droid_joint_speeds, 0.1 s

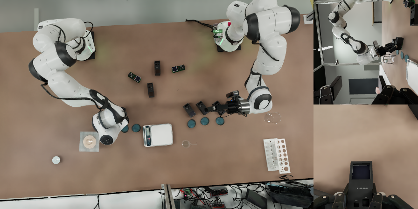R joints 1 38 22 -105 2 119 -145, 476 -269 33, -43 10 -90, 23 97 0, 41. L joints -32 20 34 -130 -95 82 -124, 497 259 288, 2 -100 0, 0 0 -100, 68. Camera 584 -39 1525, -11 1 -99, 7 100 0

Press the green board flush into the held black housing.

[-0.05, 0.09, 0.04, 0.09, -0.01, -0.09, -0.02, 0.99, 0.00, 0.00, 0.00, 0.00, 0.00, 0.00, 0.00, 0.22]
